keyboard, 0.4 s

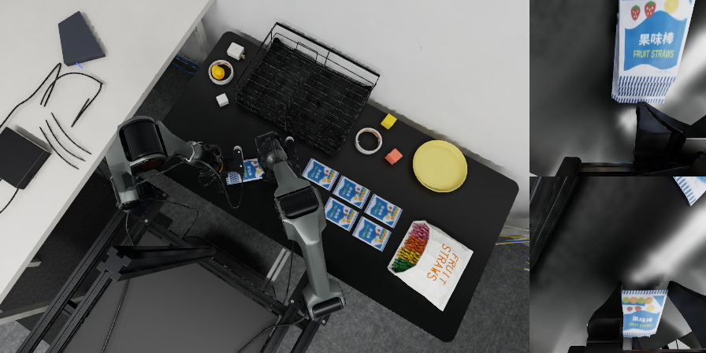R 7 1057 264, 0 100 -1, 17 -1 -99, 72. L -148 1063 236, 8 100 2, 16 0 -99, 0. Camera 1081, 0 98 21, 100 0 0

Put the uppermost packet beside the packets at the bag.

R> r10 x6
